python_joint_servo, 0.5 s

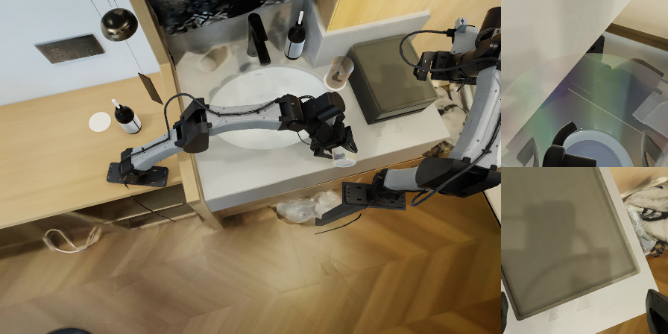R joints -13 77 99 -84 -6 -11, 275 -446 321, 48 0 -88, -1 -100 0, 98. L joints -75 144 137 -34 28 -84, 89 -250 162, -29 -76 -58, 7 -63 78, 68. Camera -237 13 980, 30 1 -95, 8 -100 2
right.servo_j([-0.224, 1.347, 1.730, -1.468, -0.097, -0.192])
right.gripper.move(0.098)
left.servo_j([-1.309, 2.521, 2.383, -0.590, 0.497, -1.462])
left.gripper.move(0.068)

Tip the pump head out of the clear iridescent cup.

left.servo_j([-1.243, 2.588, 2.426, -0.565, 0.779, -1.655])
left.gripper.move(0.028)
